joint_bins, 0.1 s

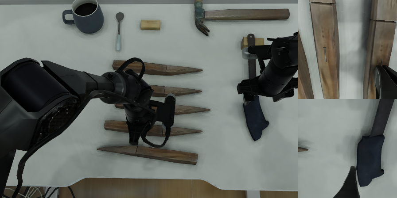R joints 7 123 -59 -2 30 4, 335 -258 88, 1 0 -100, 10 -100 0, 68. L joints -41 133 -72 5 31 52, 280 49 42, 1 -1 -100, -99 14 -1, 2. Camera -5 0 842, 41 3 -91, 0 -100 -3

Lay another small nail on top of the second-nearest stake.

128 128 128 128 128 128 178 128 128 128 128 128 128 105
